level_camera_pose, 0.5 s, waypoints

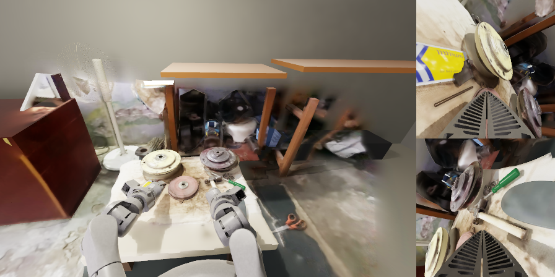R 30 599 549, -12 54 83, 49 76 -42, 0. L -206 600 591, 13 48 87, 49 -79 36, 0. Base. Camera 665, 1 50 87, 100 -1 0
R508650387488554583549576458000 L449650398513548587549421536000 B500500500

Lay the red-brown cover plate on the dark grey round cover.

R500652395492554584523583449000 L447650399503550587520415548000
